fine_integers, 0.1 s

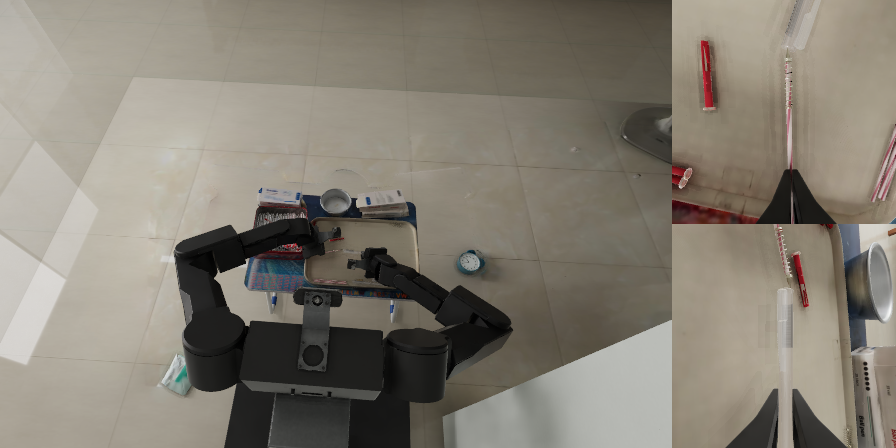R 445 -113 42, 66 43 -62, 70 -7 71, 8. L 437 37 52, 9 -32 -94, -97 -25 0, 1. Camera -180 -43 1248, 52 2 -85, 7 -100 1
44498,-11326,4237,17422,19696,12342,826,43750,3736,5216,23036,-17763,3980,110

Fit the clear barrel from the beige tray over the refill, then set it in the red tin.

44488,-10784,4686,17320,19811,12503,239,43635,3514,5236,22912,-17799,4069,0
